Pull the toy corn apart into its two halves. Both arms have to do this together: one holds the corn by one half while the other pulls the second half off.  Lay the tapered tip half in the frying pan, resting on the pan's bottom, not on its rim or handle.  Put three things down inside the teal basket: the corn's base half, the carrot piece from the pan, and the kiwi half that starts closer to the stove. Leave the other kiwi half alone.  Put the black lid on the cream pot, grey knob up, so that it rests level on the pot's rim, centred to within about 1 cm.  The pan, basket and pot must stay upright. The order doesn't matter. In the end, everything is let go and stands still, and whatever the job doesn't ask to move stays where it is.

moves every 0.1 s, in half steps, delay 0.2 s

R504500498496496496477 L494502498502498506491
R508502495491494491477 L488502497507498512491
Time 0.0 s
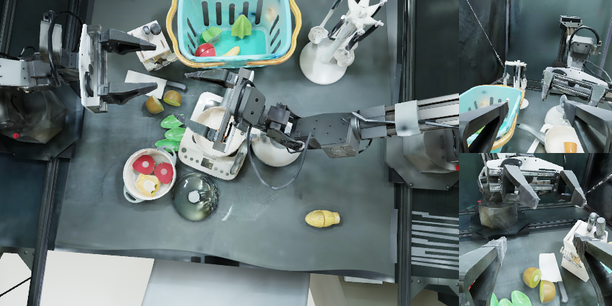C584 R479631292406501533533491594067 L472627304600499504496509600068

R513498489485488483486 L475506494512498523495
R519486489478484480500 L467508488517498533500
R523484486476482474500 L463506487515498537500
R525486486476482472500 L467500486511500539500
R525488484480484469500 L469498488507502542500
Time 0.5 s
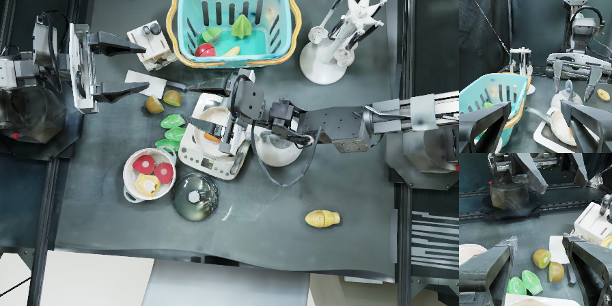C584 R482634289404517524524497597045 L466630304598515509491501600060

R523484482482486467500 L471496490505502542500
R521480482483490465500 L475492490503504540500
R519476483483492465500 L477492490501506540500
R519474483485496465500 L479490490499506540500
R521476488493498462500 L481492489497506540500
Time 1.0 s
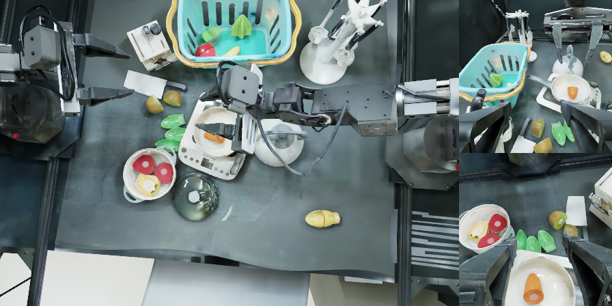C584 R488637284412547507513508599045 L458633302588547509492495600060

R521476490501498460500 L483494491497506542500
R519474487501500462500 L483494491497506542500
R516476479503502462500 L483494493497506542500
R516486475505504462500 L486494495495506542500
R514496477505506464500 L488492497495506540500
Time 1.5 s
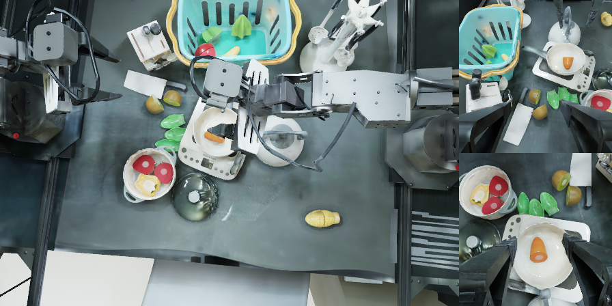C584 R494637282433574504516510598045 L452634300568574505498496600060

R513502481506506467500 L488492497495506538500
R505512488506506477500 L492492497494506531500
R501514490505504488500 L496490498496504522500
R495514492 L500490498497504514500
R494510494 L502488498499504508500
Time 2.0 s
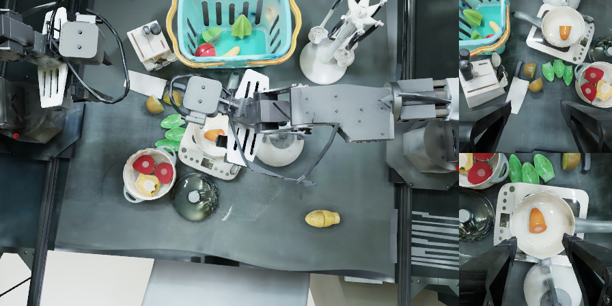C584 R498641278455589509522501597045 L447635299542591499502500600060

R494508496 L506488500
R496512494 L506488500500502502500
R498512494 L506488502
R498510494 L508488499
R498508494 L508488501
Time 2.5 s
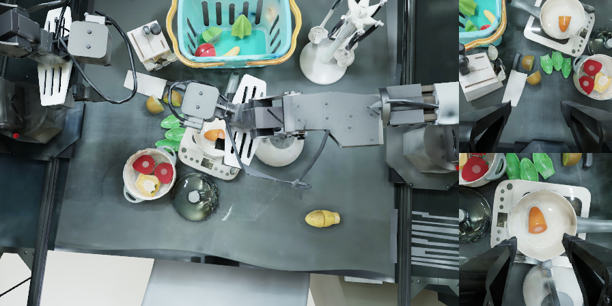C584 R497644278456589511523500597045 L446635299535593497502502600060

R498510494 L508488501
R498506494 L508488501
R498498494 L508488501
R498496494 L508488501
R498498494 L508488501
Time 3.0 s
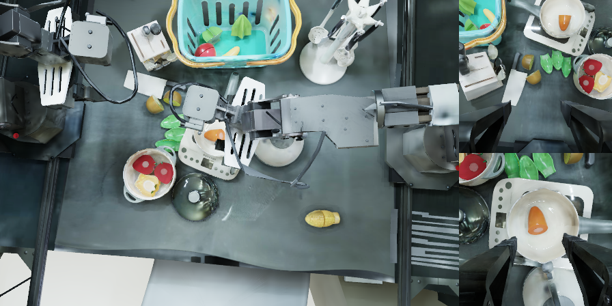C584 R497647278456589511523500597045 L446635299535594497502502600060

R498496494 L506490500
R498496494 L504494500
R498496494 L502496500
R498496494
R498494494
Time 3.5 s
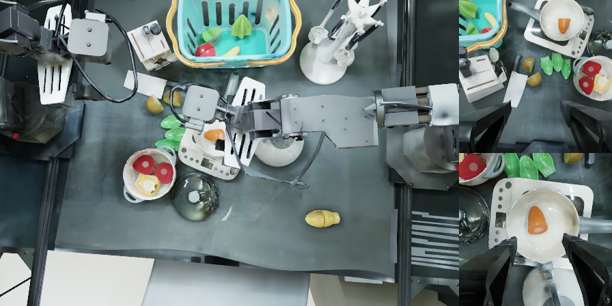C584 R497647278456589511523500597045 L447633299536593497503502600060

R498496494
R498496494
R498496498
R498496498
R498496500
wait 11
R496510502500498494500
R496526504497494490500
R495556508497488480500
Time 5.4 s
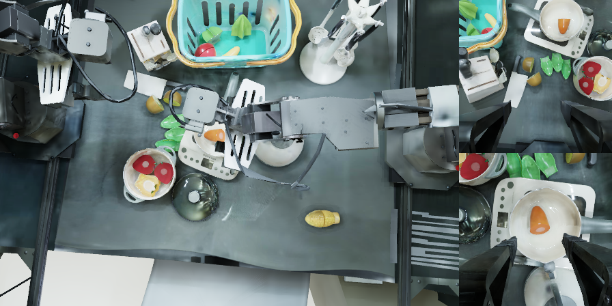C584 R497647277456589510522500597045 L447633299536593497503502600060

R493578513496486474500
R495562516497492480500
R495558516497496484500
R493562513497494484500
R495564512497496488500
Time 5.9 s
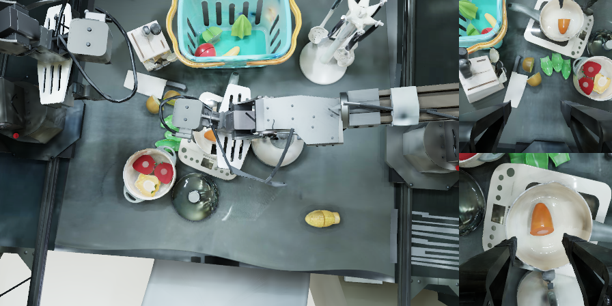C584 R496657277466594505513499599045 L447633299536593497503502600060

R495556510497498492500
R495542512
R497536510
R497526510
R499518510
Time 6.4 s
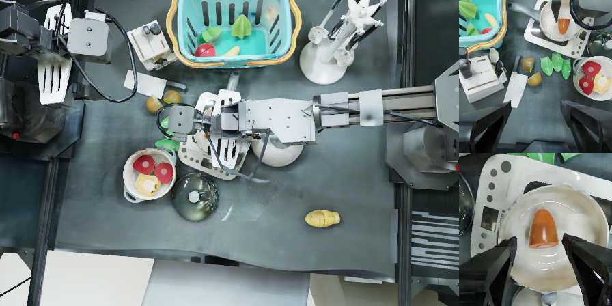C584 R495668278472596503509500600045 L447633299536593497503502600060

R501512510
R503510510
R503508510498502498460
R503508510498502498460
R503508512500502498469
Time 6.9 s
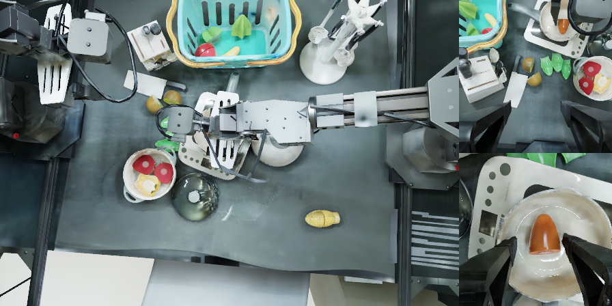C584 R494670278472596503509500600039 L447633299536593497503502600060

R503510512500502498471
R503508512500502498471
R503510510500502498471
R505496512
R505480510
R507452516500506498490
R505422520500510502490
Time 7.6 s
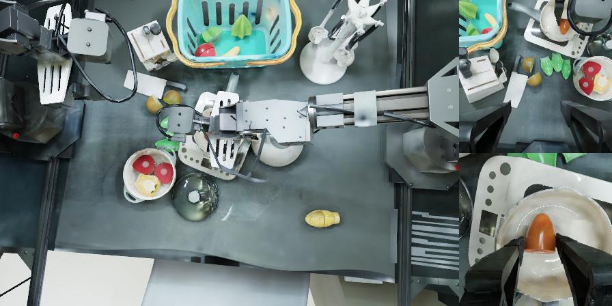C584 R494670278472596503510500600030 L447633299536593497503502600060

R505408534500520504490
R505408546500526504490
R507416562500534502490
R507418570500540502490
R508420574500544502490
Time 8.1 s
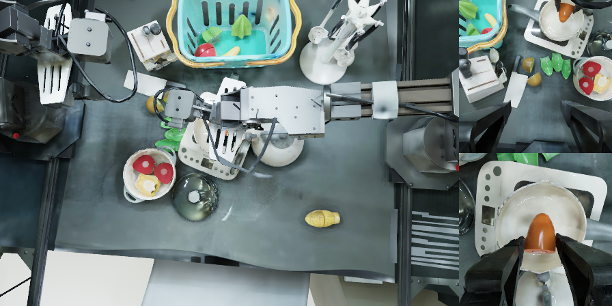C584 R496657282474596505521500598030 L447633299536593497503502600060

R507422572500544502490
R511428571500544500490
R514434573500544500490
R518450581500544502490
R520466585500544500490
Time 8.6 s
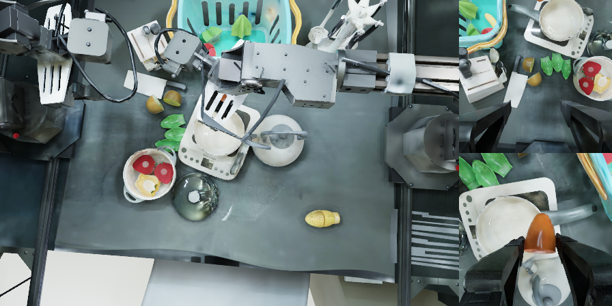C584 R497643295478597513551500586030 L447633299536593497503502600060

R525478588500544500490
R529492592500544500490
R521502565500528500490
R521506565500528498490
R523508566500532498490
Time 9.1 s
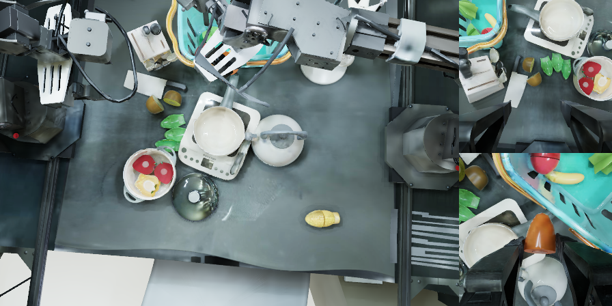C584 R501638312482597519576501565029 L447633299536593497503502600060

R518508555500526496490
R521508561500526496490
R520506553500524498490
R518506553500524498490
R517506545500520498490
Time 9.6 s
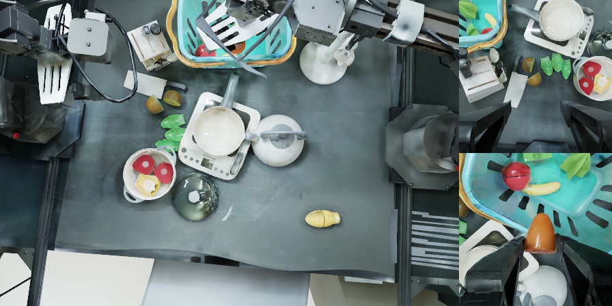C584 R504638322487597521587501550029 L447633299536593497503502600060

R515508539500516496490
R511504533500514498490
R510506531500512498490
R512506529500512498490
R512506529500510498490
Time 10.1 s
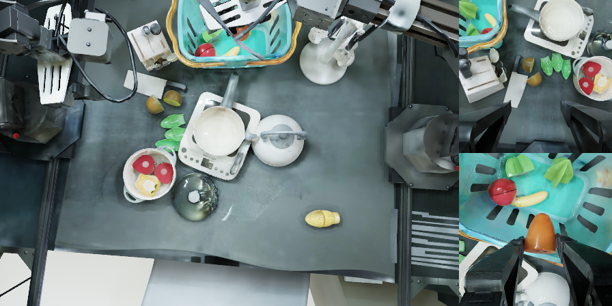C584 R507639329490597522592501538029 L447633299536593497503502600060

R510504523502508498490
R510504523500508498490
R510504523500510498490
R510506521500508498490
R509506517
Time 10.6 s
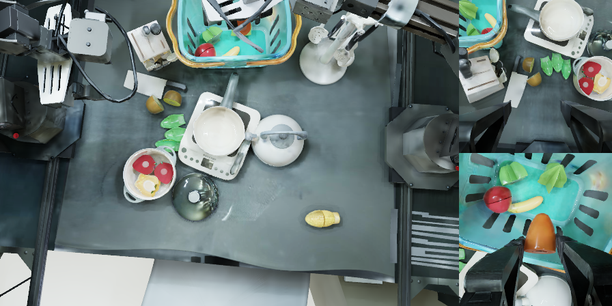C584 R508639332491597523594501534029 L447633299536593497503502600060

R507504516
R507504512
R505504512
R507504512
R507504514
R505504512
R507504514
R507504512
R507504514
R507504514
R507504514
R507502514
R507502514
R507502514
R507506512
R507502514
R505504510
R505504508
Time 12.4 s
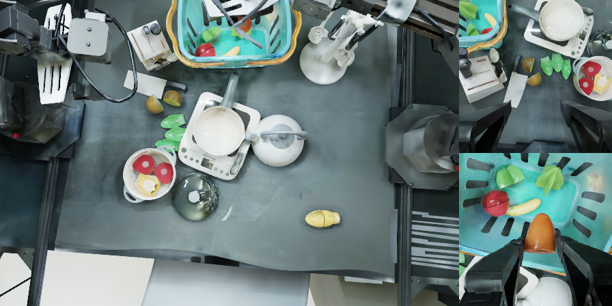C584 R508639334492597523595501532029 L447633299536593497503502600060

R502502506
R502504506
R502502506
R502504506
R504504506
R504502506
R502502504
R509512507502504494490
R513524511505508490490
R525548516511516481490
R533566518512522475490
R539580515514522469490
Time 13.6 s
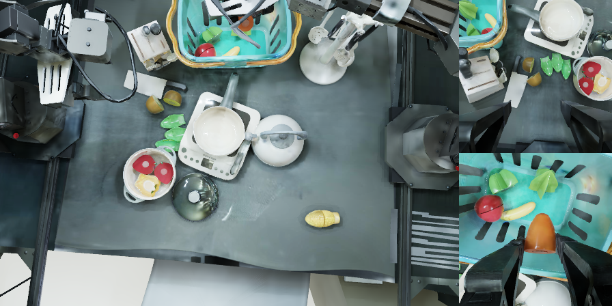C584 R510641336496597525596497527029 L447633299536593497503502600060

R539582511514522467490
R528558504508514475490
R524558502506510479490
R524568504509512481490
R522580502507508483490
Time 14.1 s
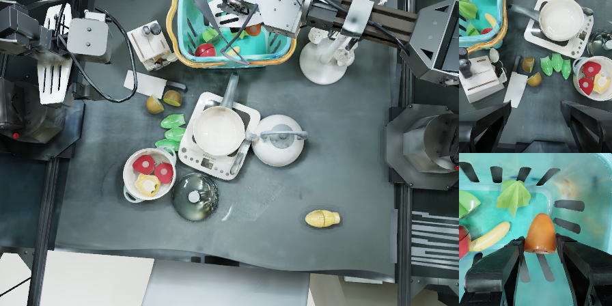C584 R516655340518593533597478510029 L447633299536593497503502600060

R518582499503504488490
R512576495501502492490
R508570495
R508554495
R508542495
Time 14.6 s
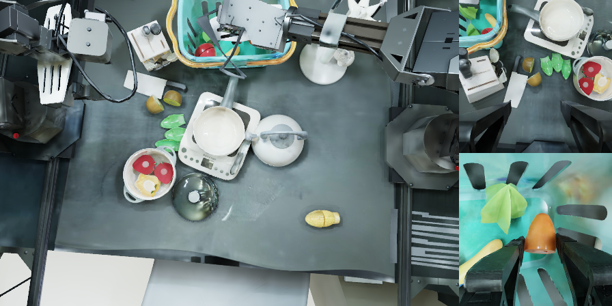C584 R518670342527590534596471503029 L447633299536593497503502600060

R508528493
R508520493
R508512493
R508508495
R510508497500498496514
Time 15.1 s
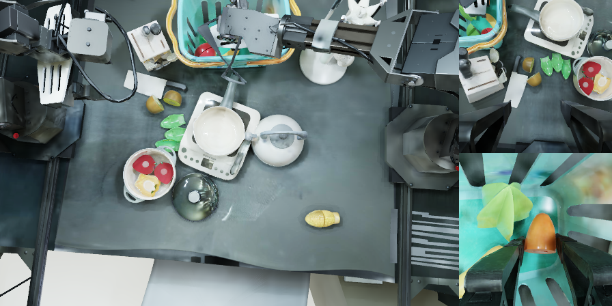C584 R518677342527590534596471503029 L447633299536593497503502600060

R508508495500498496512
R508506495500498496509
R508504495
R508504495
R508506495
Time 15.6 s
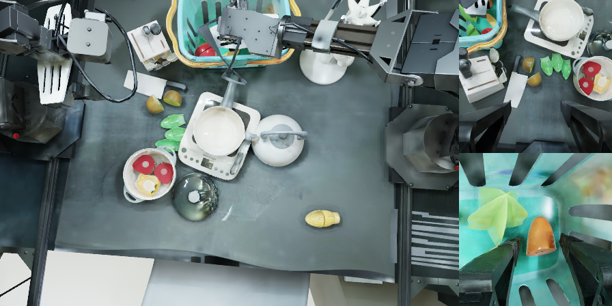C584 R518677342527590535596471503039 L447633299536593497503502600060

R508486495
R510468495
R506438494
R500410496500494502500
R496398496502492504500
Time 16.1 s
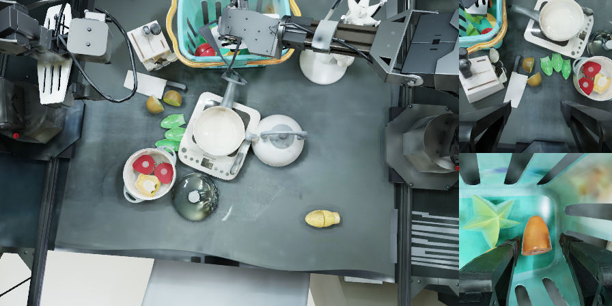C584 R520676341529590534595468503039 L447633299536593497503502600060

R496394494502486506500
R495398490501482508500
R493404488501480508500
R491406481499474510500
R488406473499466512500
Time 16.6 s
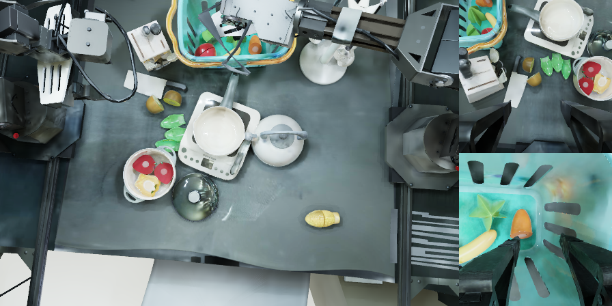C584 R519659341525590536595470512039 L447633299536593497503502600060

R488426475501472510500
R483446459499472508506
R476460442497466508506
R478468449499472508500
R474474442499472508500
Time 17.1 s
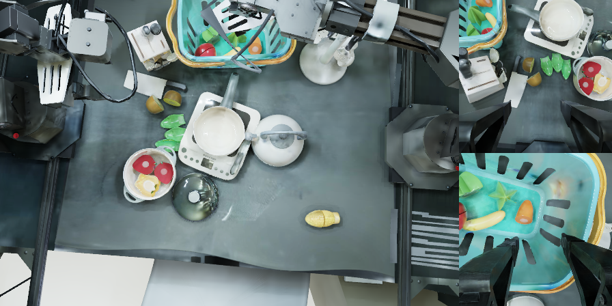C584 R516645336511592538592476532043 L447633299536593497503502600060

R469480436499470508500
R469484436498472506500
R467482428499470508500
R464484426499468508500
R469482434499470508500
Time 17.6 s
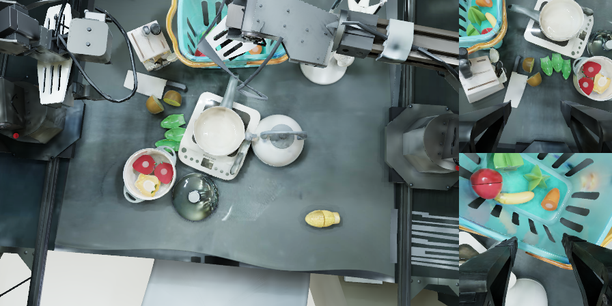C584 R509641323498592538584481551044 L447633299536593497503502600060

R469486432497468508500
R467486428497468508500
R469486434499472508500
R475492428499470508500
R474496424497466508500
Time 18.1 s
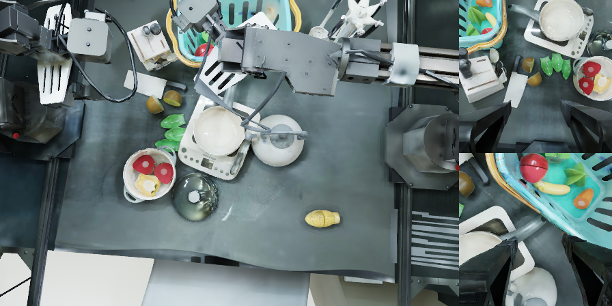C584 R500639309484593534571486569044 L447633299536593497503502600060

R479496431497470508500
R483504427497470508500 L504504500500494500500
R486512425499468508500 L510510499500490500500
R491514429499470508500 L510512499500490500500
R490512425497470508500 L514522499502482498500
